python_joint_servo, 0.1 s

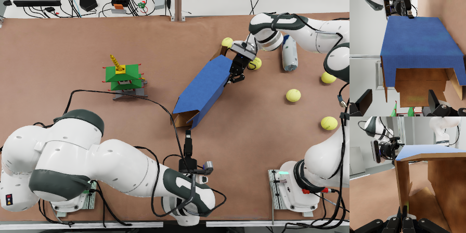R joints -13 54 31 -90 30 87 -134, 430 -217 125, -77 59 -25, 61 79 -6, 4. L joints -80 38 -24 -115 88 78 -62, 165 -24 167, 100 -3 -9, -9 0 -100, 89. Camera -81 21 1039, 35 1 -94, 0 -100 -1
right.servo_j([-0.218, 0.942, 0.545, -1.566, 0.528, 1.512, -2.337])
right.gripper.move(0.004)
left.servo_j([-1.399, 0.669, -0.419, -1.999, 1.544, 1.365, -1.082])
left.gripper.move(0.089)

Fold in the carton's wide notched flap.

right.servo_j([-0.216, 0.931, 0.540, -1.577, 0.517, 1.514, -2.334])
right.gripper.move(0.000)
left.servo_j([-1.412, 0.729, -0.404, -1.959, 1.570, 1.361, -1.088])
